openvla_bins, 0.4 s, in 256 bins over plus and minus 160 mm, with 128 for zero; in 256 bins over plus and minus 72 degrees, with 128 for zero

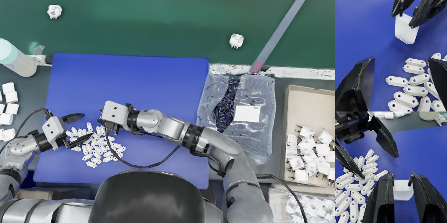R -189 13 670, -91 -8 41, 19 -96 22, 21. L -240 40 687, 78 -36 52, 52 83 -20, 59. Camera 725, 0 -22 -97

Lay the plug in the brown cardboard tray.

131 128 124 128 128 128 0 128 128 128 128 128 128 189
